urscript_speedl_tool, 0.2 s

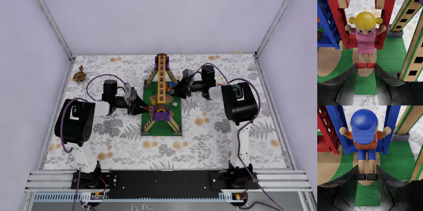R 65 875 599, -100 10 0, 0 -1 100, 28. L -70 862 496, 99 14 -1, -1 -1 -100, 28. Camera 944, -1 86 51, 100 1 0

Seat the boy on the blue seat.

speedl(in_tool([0.002, -0.002, 0.022, 0.02, -0.05, 0.02]), a=5) # right
rq_move(255) # right
speedl(in_tool([0.007, 0.001, 0.021, 0.00, -0.05, -0.01]), a=5) # left
rq_move(255) # left
